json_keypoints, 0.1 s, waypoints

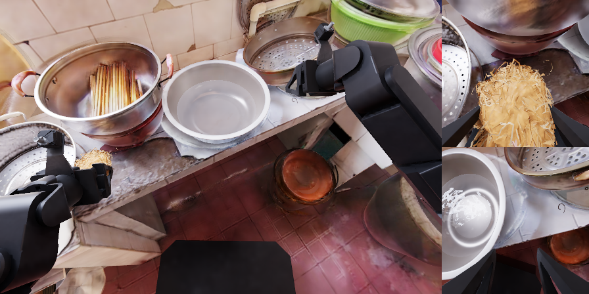R 597 -165 167, 48 30 -82, 23 -95 -21, 49. L 382 306 118, 67 9 -74, 14 -99 0, 66. Base. Camera 217 26 520, 50 0 -86, 1 -100 0
{"right": {"points": [539.1, -201.5, 265.6, 588.9, -132.5, 174.2, 604.9, -198.1, 159.5]}, "left": {"points": [301.8, 294.6, 206.4, 388.0, 263.3, 117.9, 375.9, 348.3, 117.7]}, "base": [0.0, 0.0, 0.000]}

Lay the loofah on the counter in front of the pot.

{"right": {"points": [539.1, -200.7, 265.7, 588.8, -131.8, 174.0, 605.1, -198.1, 159.7]}, "left": {"points": [315.6, 284.1, 170.6, 400.2, 251.0, 82.5, 394.0, 330.9, 83.1]}, "base": [-0.5, 0.1, 0.001]}
